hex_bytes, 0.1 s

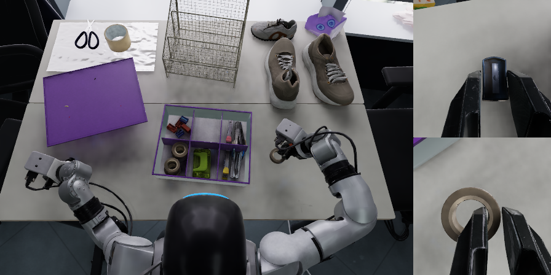R 234 772 309, -36 90 24, 62 4 79, 11. L -448 780 240, -78 59 20, 25 0 97, 18. Camera 851, 1 91 41, 100 -1 0

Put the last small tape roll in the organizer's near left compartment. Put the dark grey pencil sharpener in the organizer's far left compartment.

85F7A282181F8177F1FFF800800800800800800FFF
